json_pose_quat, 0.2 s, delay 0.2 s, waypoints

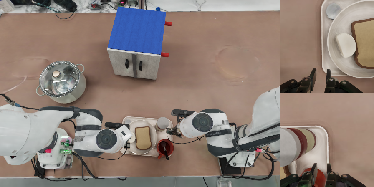R 22 -166 95, 0 9 -100, -8 -99 -9, 21. L -38 140 91, 0 0 -100, -8 -100 0, 21. Camera -89 23 1036, 35 0 -94, -1 -100 0
{"right": {"position": [0.022, -0.166, 0.095], "rotation": [0.046, -0.998, 0.038, -0.001], "gripper": 0.021}, "left": {"position": [-0.038, 0.140, 0.091], "rotation": [0.000, 0.999, -0.040, 0.000], "gripper": 0.021}}

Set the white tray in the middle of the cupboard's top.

{"right": {"position": [0.021, -0.163, 0.091], "rotation": [0.043, -0.998, 0.037, -0.003], "gripper": 0.020}, "left": {"rotation": [0.001, 0.999, -0.043, 0.001], "gripper": 0.020}}
